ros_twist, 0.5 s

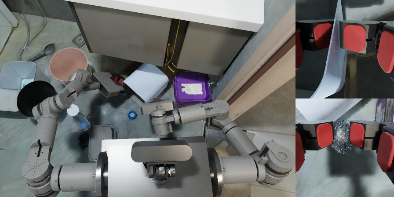R 438 -44 194, 41 -6 -91, 9 -99 10, 6. L 645 153 77, 40 -52 -76, 80 60 1, 1. Camera -31 42 1570, 34 -2 -94, -4 -100 0

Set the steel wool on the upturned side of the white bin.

right_twist: {linear: {x: 0.181, y: 0.081, z: 0.104}, angular: {x: 0.22, y: -0.40, z: -0.06}}
right_gripper: {position: 0.000}
left_twist: {linear: {x: 0.000, y: 0.000, z: 0.000}, angular: {x: 0.00, y: 0.00, z: 0.00}}
left_gripper: {position: 0.000}
